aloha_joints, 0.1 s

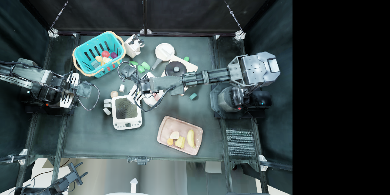R joints 4 14 -2 -17 56 50, 2 37 156, 22 38 -90, -80 60 6, 38. L joints -10 -42 50 0 66 -2, -32 282 151, -4 -25 -97, 99 -16 0, 63. Camera -234 -28 876, 27 2 -96, 2 -100 -1
[-0.174, -0.726, 0.881, 0.007, 1.148, -0.026, 1.00, 0.077, 0.238, -0.029, -0.294, 0.982, 0.866, 0.61]

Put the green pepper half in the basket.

[-0.174, -0.726, 0.881, 0.007, 1.148, -0.026, 1.00, 0.018, 0.266, -0.089, -0.314, 0.921, 0.802, 0.00]
